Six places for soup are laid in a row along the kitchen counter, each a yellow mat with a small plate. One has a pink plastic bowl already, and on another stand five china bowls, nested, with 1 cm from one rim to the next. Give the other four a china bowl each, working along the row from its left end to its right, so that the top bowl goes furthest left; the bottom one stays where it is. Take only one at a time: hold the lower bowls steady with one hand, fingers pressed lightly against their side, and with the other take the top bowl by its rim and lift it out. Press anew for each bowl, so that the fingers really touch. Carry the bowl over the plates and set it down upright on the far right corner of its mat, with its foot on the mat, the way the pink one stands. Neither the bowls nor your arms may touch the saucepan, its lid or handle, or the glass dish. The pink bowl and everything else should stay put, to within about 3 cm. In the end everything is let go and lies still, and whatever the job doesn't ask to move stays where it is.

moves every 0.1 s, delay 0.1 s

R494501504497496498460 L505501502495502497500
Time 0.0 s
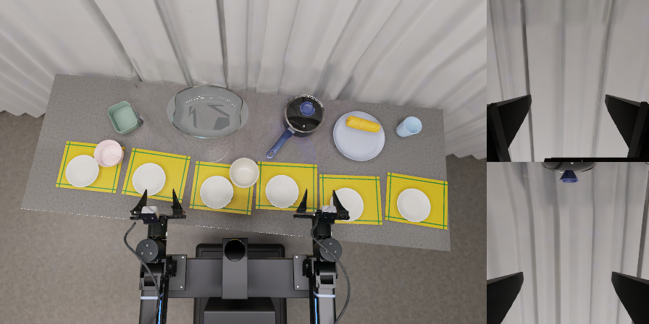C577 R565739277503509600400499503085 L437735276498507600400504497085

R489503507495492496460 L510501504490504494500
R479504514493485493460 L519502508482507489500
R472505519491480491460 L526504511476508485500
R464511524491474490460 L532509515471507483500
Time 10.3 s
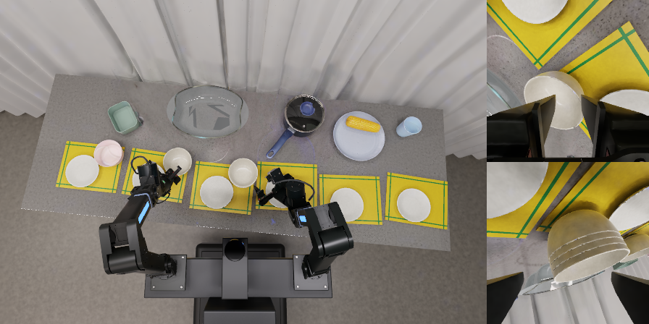C577 R521787290442563552420468450084 L438787292519590539427540444029

R499499500479522500500 L546496499526531502500
R498500500479522500500 L546495499527531502500
R498501500480523499500 L547495498527531502500
R498501500480523499500 L548494498526531502500
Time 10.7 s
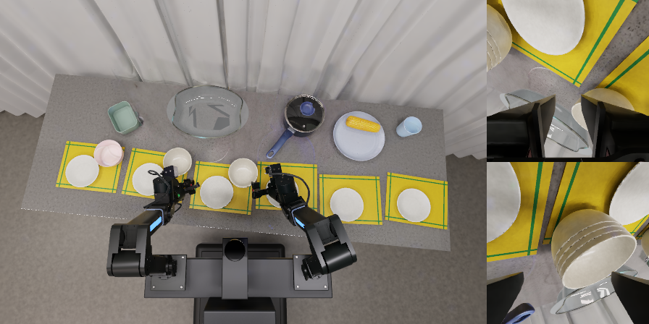C577 R520786290455576547411459481084 L454788289533577554412546487029

R497502500480522499500 L547495497526532502500
R496503500481522499500 L546496497527532502500
R496505499480522499500 L543500498527532502500
R496506500480523499500 L541503500527532502500
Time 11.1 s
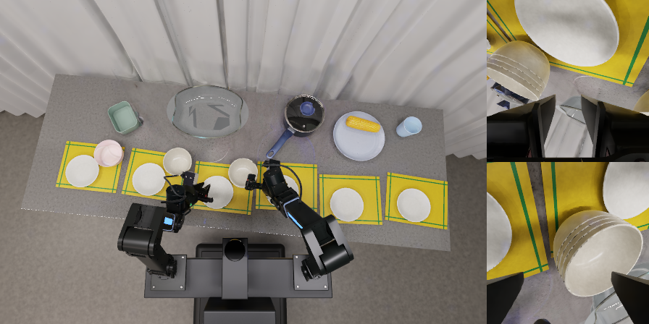C577 R517787290467587538410459515084 L469790287551563559414539533029

R496505500481522498500 L536508502527532502500
R497506499482520498500 L533511502527532502500
R498505499485517498500 L527513502524530502500
R499504498488514498500 L523514501521527502500
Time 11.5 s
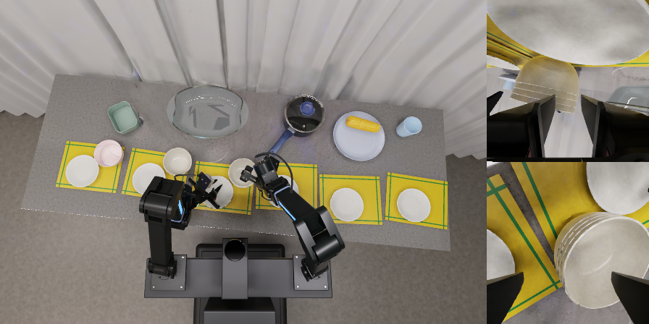C577 R514789291475594524417467545084 L481796290569548554432519571029

R499502498491511498500 L516511499515521501500
R499501499493508499500 L512508497510516500500
R501500500496505499500 L508502495505510499500
R501499500498502499500 L505499493502506499500
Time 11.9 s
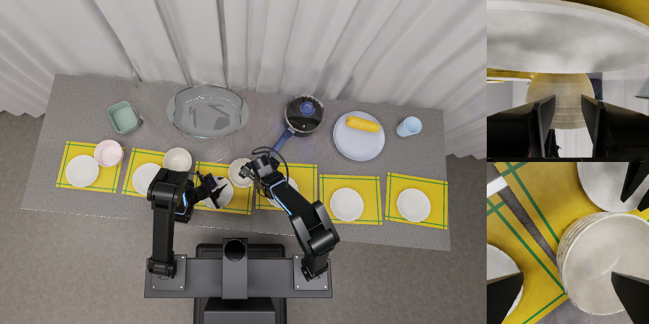C577 R513790290479596516422473557084 L485801292578541546448502586029

L504497493500504498500
L504497494499503498500
L504497494499503498500
L504498494499503498500
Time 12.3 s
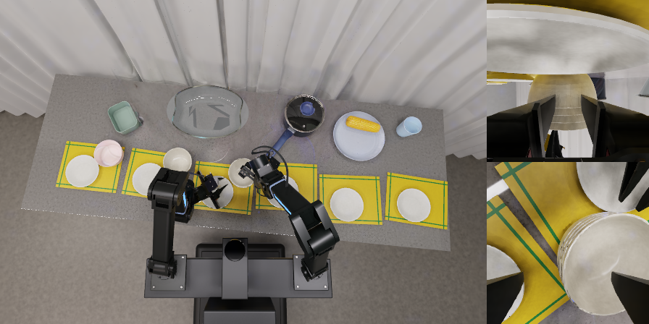C577 R513790290479597516423474558084 L485801292579541546450501586029

L503498495499503498500
L502499497
hold
hold
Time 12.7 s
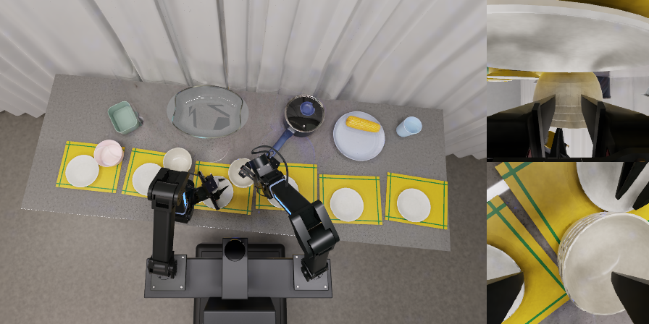C577 R513789290480597515423475558084 L486801290581540543452502588029

hold
R500504500501500500460 L505500502500500500471
R500508500502500501460 L509500504500500500471
R500507500502500501460 L510500505500499500484
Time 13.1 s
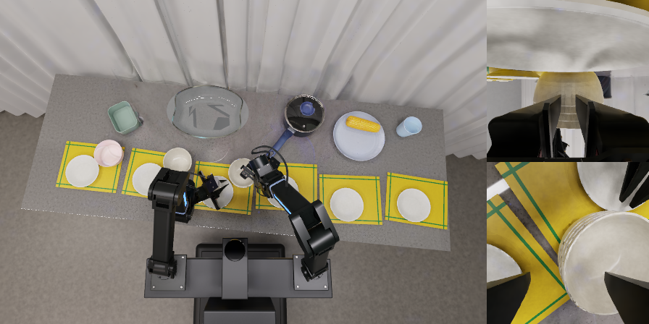C577 R513790290480597516423474558061 L487800290582539543453502588008

R500502501501500501460 L508501505
R499499501501500501461 L505501504
R499500500500500500477 L503501503
L502501502
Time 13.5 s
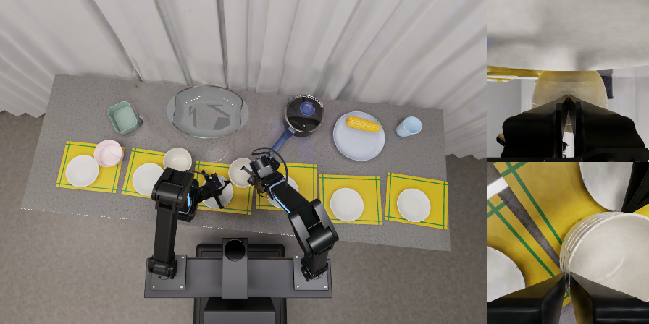C577 R514791290480596517423474558003 L490801292581540543452503588000

R499499501 L502501502
L502500501
L502499501
L502499501
L502499501
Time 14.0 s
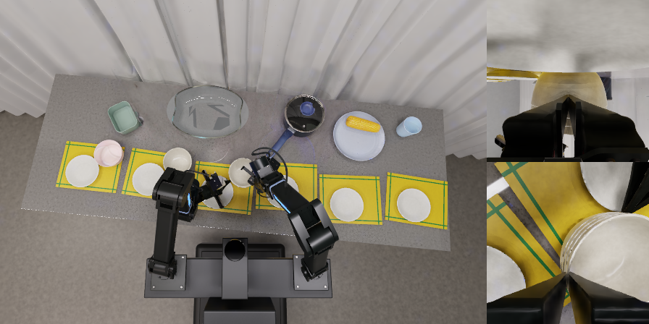C577 R514791290480597516423474558002 L490801292581540543452503588000

R499497500 L502499501
R499496500 L502499501
R499493500
R499490500
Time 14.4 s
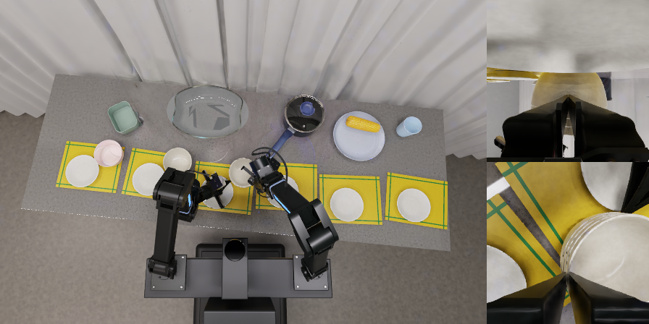C577 R514791290480597516423474559002 L490801292581540543452503587000

R498492501
R498495501
R498497501
R498497501
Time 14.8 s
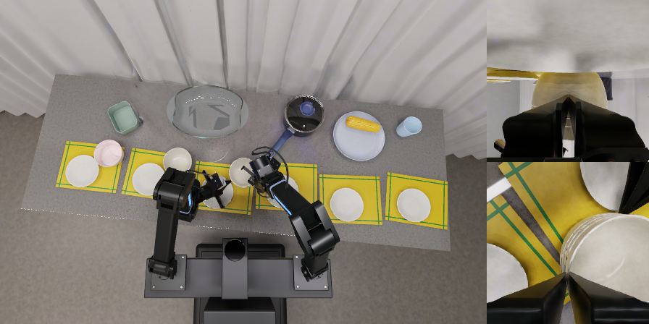C577 R514790290481597516423475559002 L491801292581540543452503588000

R498497502
R498497502
R498497501
R498497501
R499498501
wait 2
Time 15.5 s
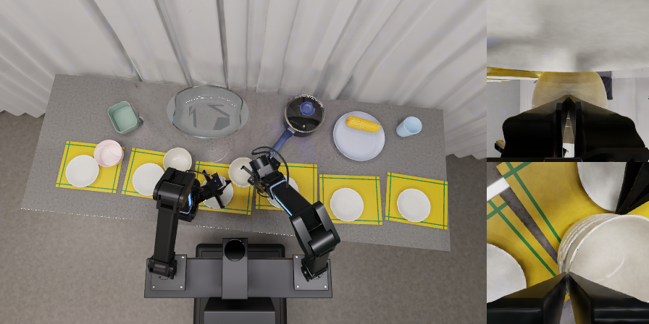C577 R514789290480597516423474559002 L491801292581540543452503588000

R500490500
R500480501
R502469500 L501500500
R505464497499501500499
R516471489498503499499
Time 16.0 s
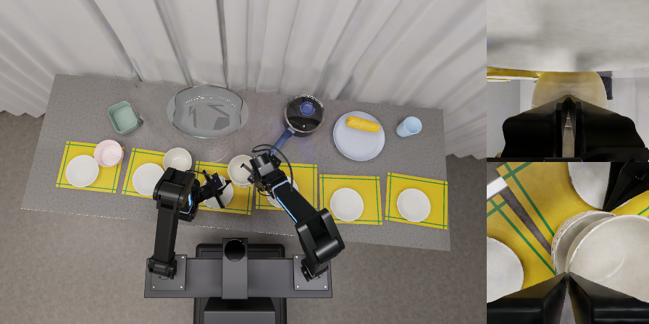C577 R513782291479596517423473558002 L491801292581540543452503588000

R525481484498505499499
R540493476497509499499
R550498471497511499499 L501501501
R559503474498513499499 L497501499
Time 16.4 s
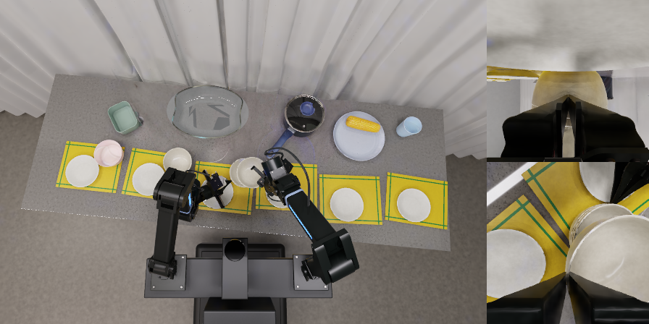C577 R521773286480596518427473563002 L491801292581540543452503588000

R562506478499513499499 L494500497
R564512491500512499499 L492500497
R563516502500511500499 L490501495
R561520513501511500499 L490501495
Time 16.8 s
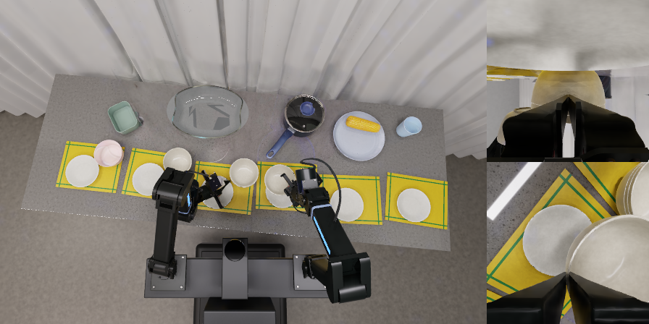C577 R549776278485597519442476578002 L489800292581539544451503587000

R559523518501511500499 L492501495
R552525520501508500499 L495501496
R546525521502506500499 L497501498
R530529515502502501499 L499501499
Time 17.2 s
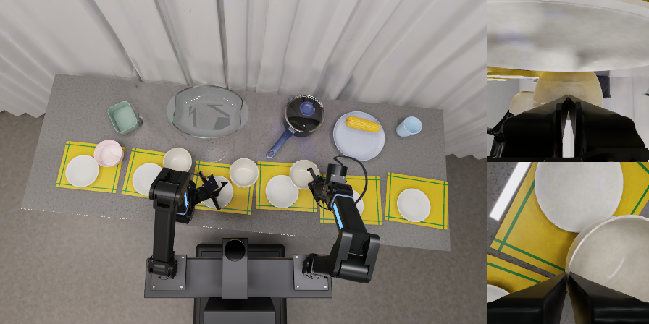C577 R571785284489597521455476586002 L487800290581539544452502587000

R519533509 L499501499
R507529505 L499501498
R503522503 L499501498
R500514502
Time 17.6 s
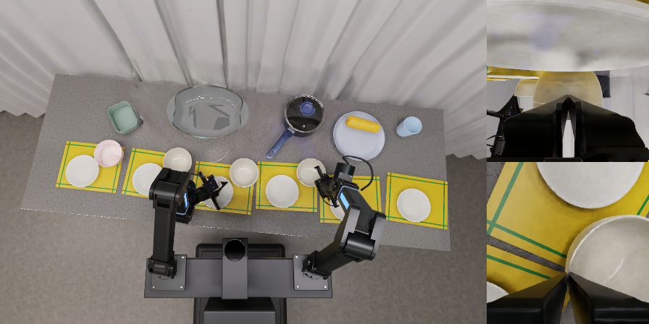C577 R578795288489597521457476587002 L487800290581539544452502587000

R499511499
R499507499
R499504498
R499503498
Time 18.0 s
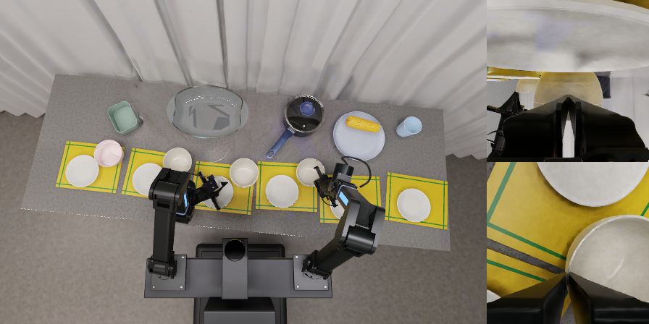C577 R578798288489597523456475586002 L487801290581539543452503588000

R499503498
R498502498
R498502498
R499502498
R499502497
R499502498
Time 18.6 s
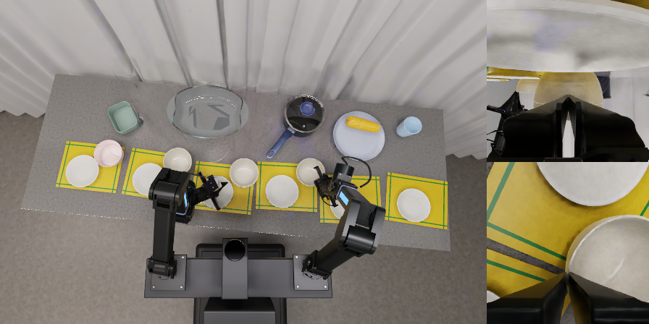C577 R578798289488597523456474586002 L487801290581539543452503588000

R499502498
R499501498
R499501498499500500540
R499500498499500500540
R501491495499501499540
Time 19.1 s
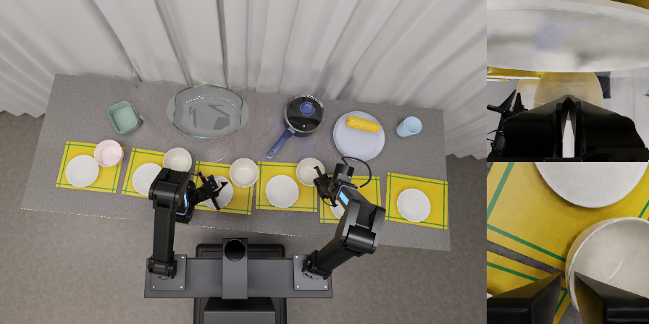C577 R578799289487596523456473586012 L487801290581539543452503588000

R504482494499501499540
R503470492499500499540
R501464490499499499525
R488470493499497499508
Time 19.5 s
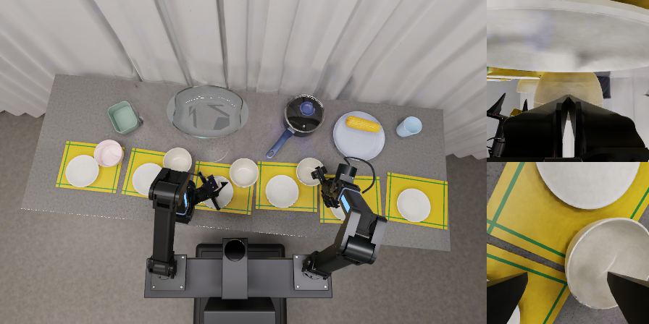C577 R577791287487596524456473586080 L487801290581539543452503588000

R478479495498495499500
R460489499498492499500
R451494502499491499500
R442497505500490499500
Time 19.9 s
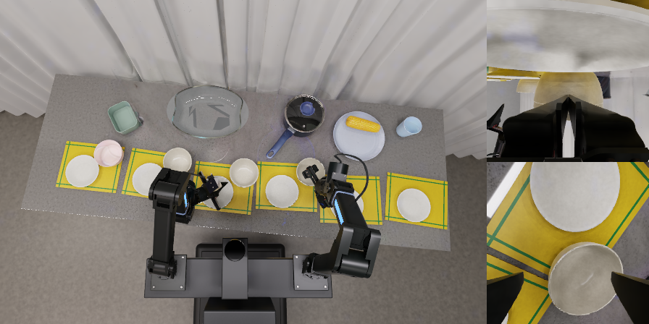C577 R565784286484596522447473580084 L487801290581539543452503588000

R440497506500490498500
R438497508500489498500
R439497509501489498500
R442500508501491498500
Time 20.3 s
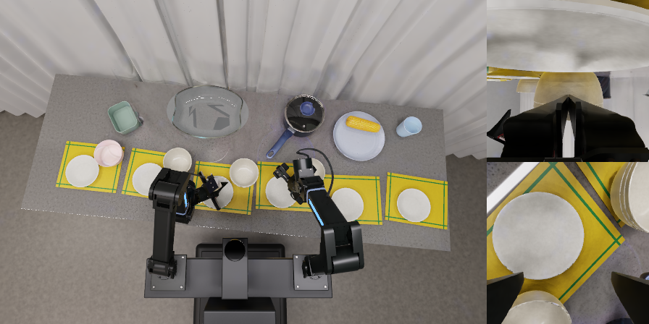C577 R540784288480596518433473569084 L487801290581539543452503588000

R445503508501492498500
R455512507500495498500
R464520506501497498500
R479520505
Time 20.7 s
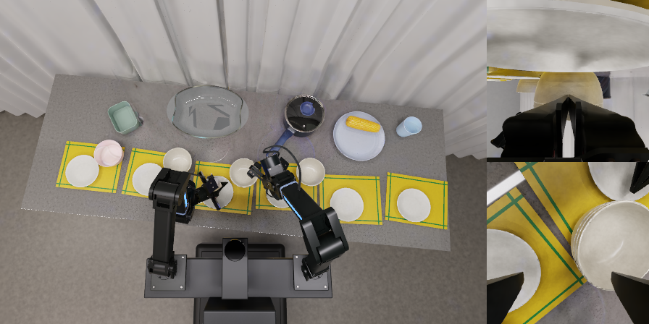C577 R519787289478596515424474560084 L487801290581539543452503588000

R487516506
R496507507502503498500
R501502505
R503499504
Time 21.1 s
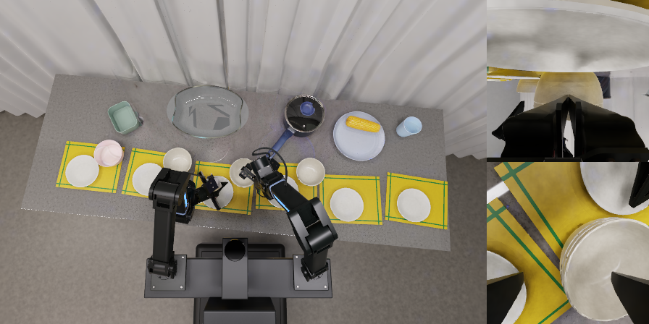C577 R513793290479597515424474559084 L487801290581539543452503588000

R504499503
R504499503
R503499503
R503499502
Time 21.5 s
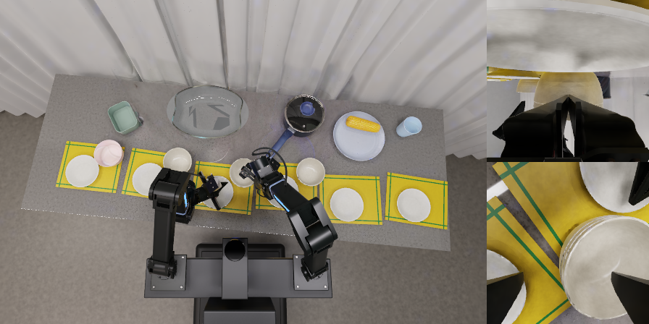C577 R513793290479597516424474560084 L487801290581539543452503588000

R502499501
hold
hold
hold
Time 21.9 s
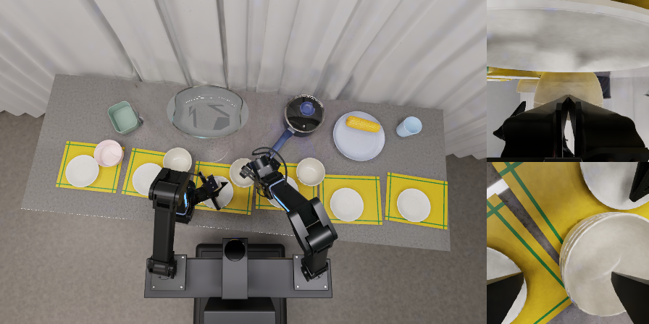C577 R514793291480597516424475560084 L487801290581539543452503588000

hold
hold
R500502501500500501460 L504501503
R501505501500500501460 L509502506
R500504500500499501460 L511502506
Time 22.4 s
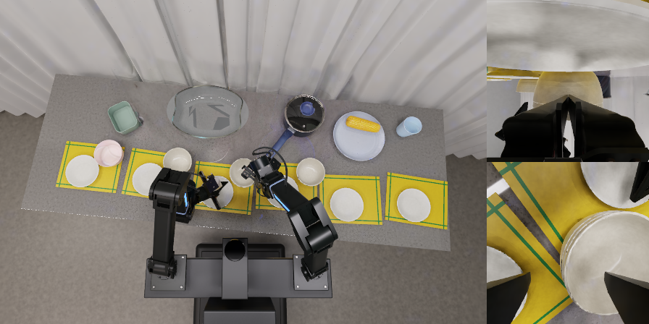C577 R514793291481597517425474561061 L488800291581539543452502588000

R499504498500499501460 L509504504
R498502499500499501461 L505504503
R498502499500499501477 L503504502
R498501499 L502502501
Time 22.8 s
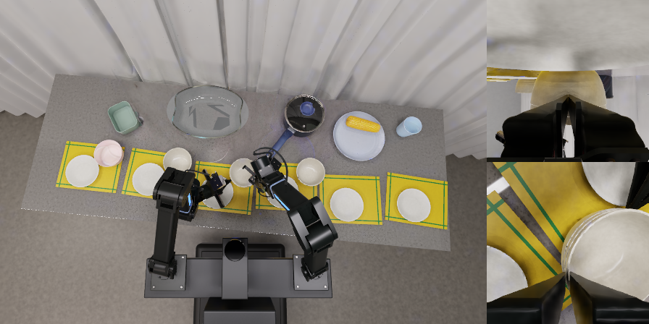C577 R515793291481597517425474561003 L491801293581539543452502588000

R498501500 L502502500
R498501499 L502501500
R498501500 L502501500
L502501500
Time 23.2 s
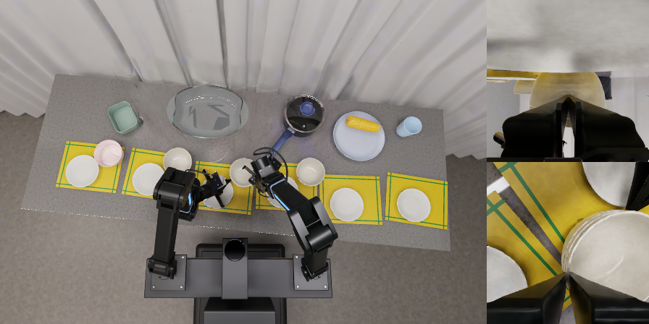C577 R515793291480597517425474560003 L491801293581540544452502588000

L502501500
R499498500 L502500500
R499496500 L502500500
R499493500 L502500499
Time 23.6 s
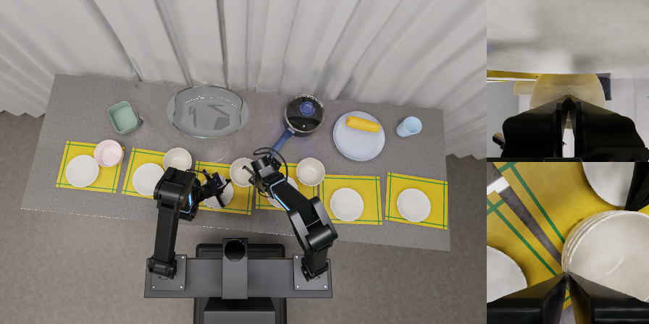C577 R515793291480597517425474560003 L491801293580540544451502587000

R499491500 L502499499
R499492500
R499493501
R499495502
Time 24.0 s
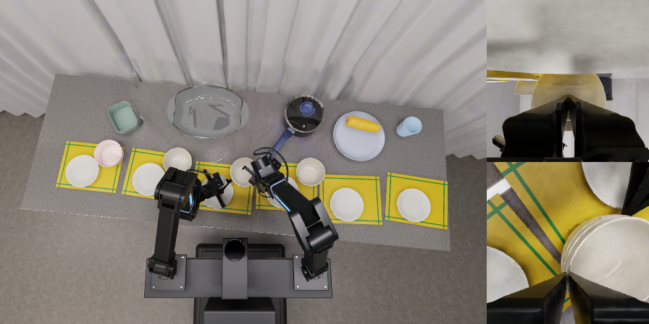C577 R515793290480597516425474560002 L492802293581540543452502588000

R499495502
R499495502
R499495502
R499496502
R499498501
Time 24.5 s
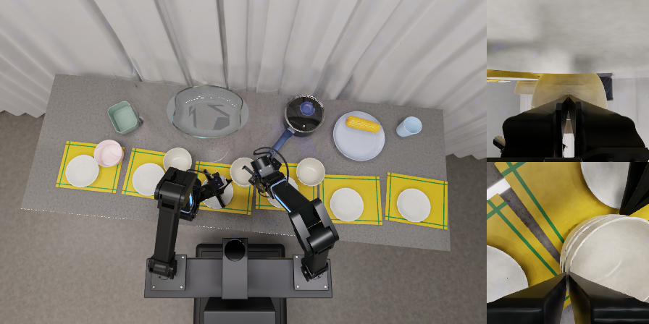C577 R514792290480597516425474560002 L492801293581540543452503588000

hold
hold
R500488501
R500477500 L500500501
R503466498501501499499 L501500501
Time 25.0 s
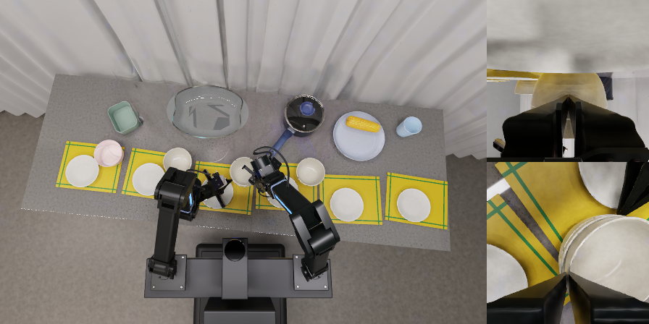C577 R514790290480597516424474560002 L492801293581540543452503588000

R507463495
R520473486499506498499
R531485480499509498499 L501501501
R549496470499515498499
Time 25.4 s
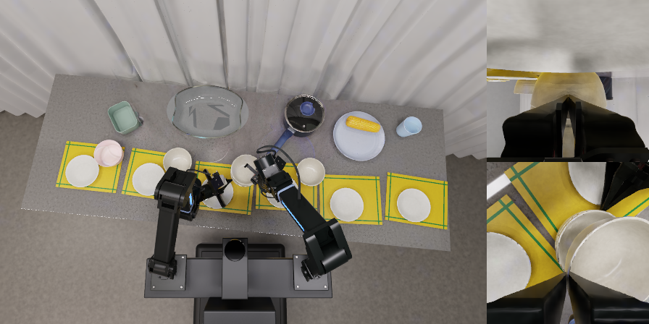C577 R518776288480596519427472562002 L492801293581539543452502588000

R558499465500517498499
R564500467501520498499 L497501498
R566500471501520499499 L495501497
R569501474500520499499 L492501496
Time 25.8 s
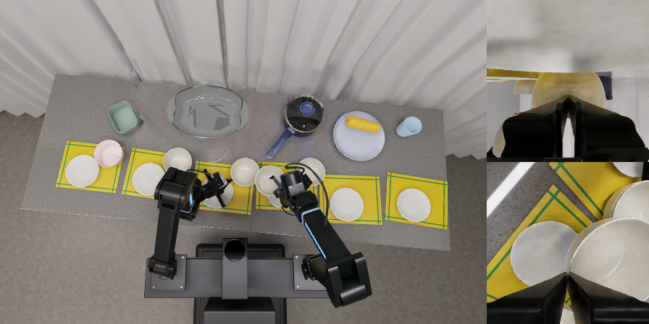C577 R540775276486596523443473577002 L492801293581540543452502588000

R569502476500518499499 L490500495
R568503478500517500499 L491500494
R568504479500517500499 L493500495
R568504481500517500499 L496500497
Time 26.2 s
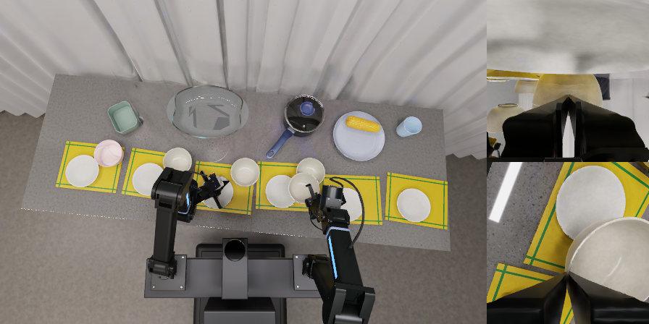C577 R567775267494596526467473590002 L488801291581540544451503587000

R568504483500516500499 L498500498
R568503489500516500499
R570503496501516500499
R571503507502517500499
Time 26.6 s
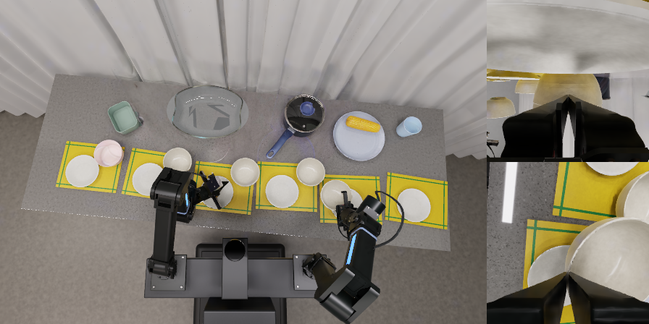C577 R594777261501597525492475596002 L488801291581540544451503587000

R571505514502518499499
R565506524502518499499
R560507529501518500499
R546515525501513501499
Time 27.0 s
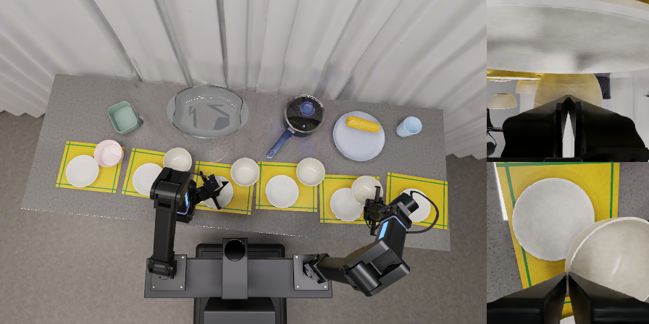C577 R620779268507596525513474596002 L488801291581539544452503588000

R536522517500508500499
R519535507499504501499
R511542503
R505536501
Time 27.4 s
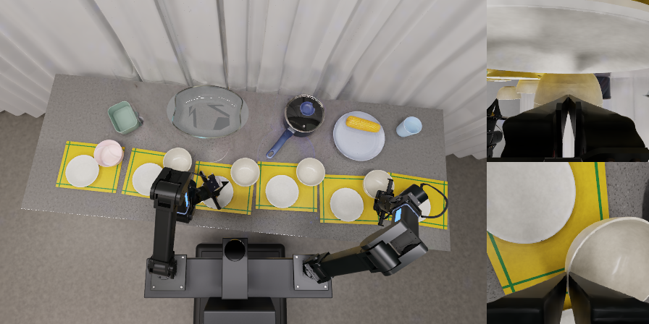C577 R632786274509596525522474594002 L488801291581539543452502588000

R503528500
R503517501
R502513500
R500508499
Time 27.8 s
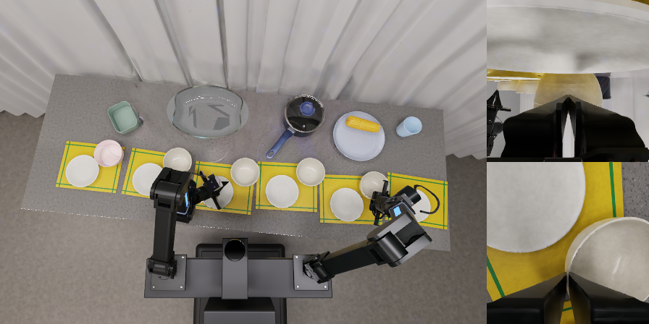C577 R633797275509596525522474594002 L488801291581539543452502588000

R499506498
R498505497
R498505497
R498505497
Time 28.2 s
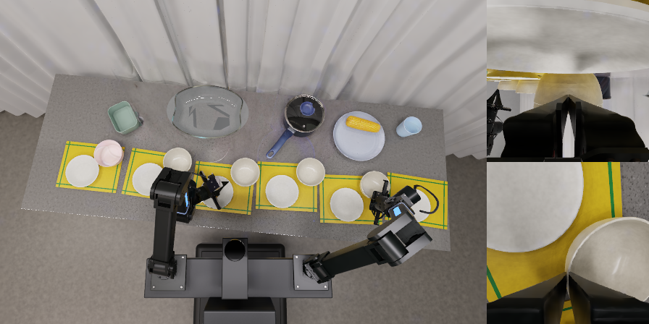C577 R633798275510596526522473594002 L488801291581539543452502588000

R498505497
R498505497
R499504497
R499504497
R498503497499500500540
R498503497499500500540
R497492494499500500540
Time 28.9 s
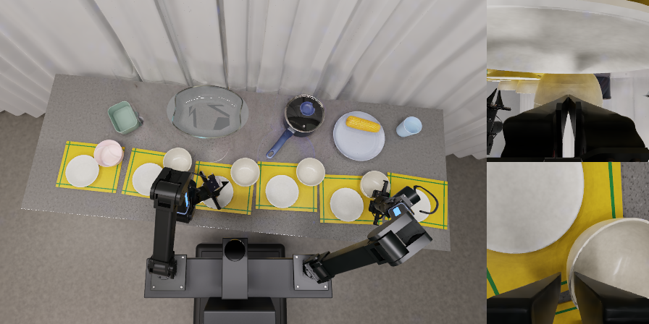C577 R633799275509596526523472593022 L488801291581539543452503588000

R499479494499500500540
R493467492500499500540
R488462491500497500525
R472471495499492501509
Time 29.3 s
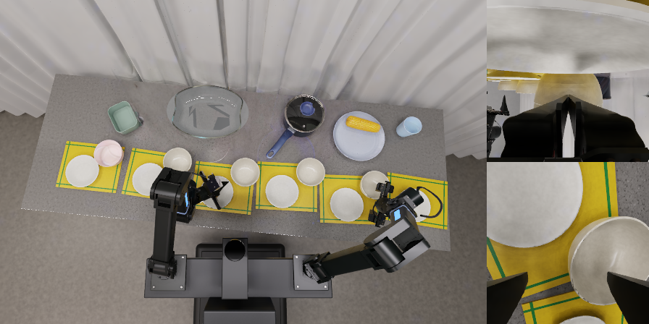C577 R632791273510596526523472593080 L488801291581539543452503588000

R459483500499488502500
R442493507499483502500
R434497511500481501500
R430498515500479500500
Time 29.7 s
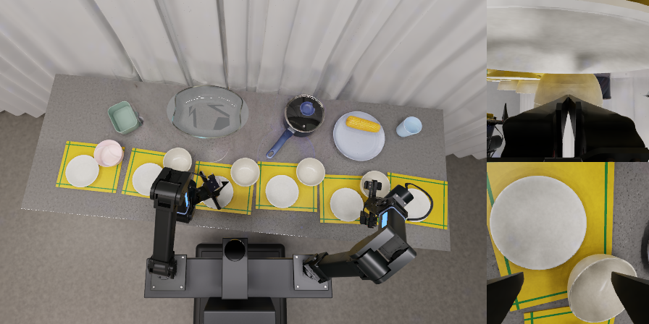C577 R615785273504597525508474596084 L488801291581539543452503588000

R430498516501479500500
R430498515501479500500
R431498514501480500500
R431498514500481500500
